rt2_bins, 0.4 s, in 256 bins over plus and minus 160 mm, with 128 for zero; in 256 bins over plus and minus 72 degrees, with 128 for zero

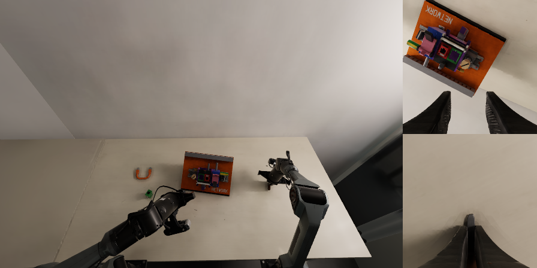R 407 -378 14, 8 -4 -100, -40 -92 1, 9. L 219 100 277, 61 -26 -75, -10 91 -40, 34. Camera -52 34 926, 67 -2 -74, -1 -100 2

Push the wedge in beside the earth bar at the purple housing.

0 134 148 157 133 124 125 255 146 120 107 128 128 128 166
